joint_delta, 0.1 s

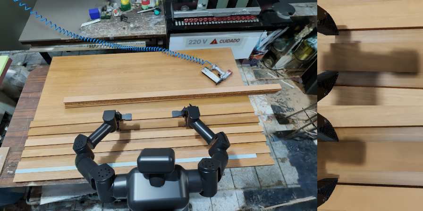R joints -45 -34 55 -76 34 31 75, 526 -259 30, 10 0 -100, 100 1 10, 70. L joints -56 43 -74 -79 -14 34 -64, 523 292 31, 10 0 -99, -99 -1 -10, 70. Camera -108 -2 1424, 50 -3 -87, -6 -100 0

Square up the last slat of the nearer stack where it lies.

R463528503571496461491504 L470458498580500464489504
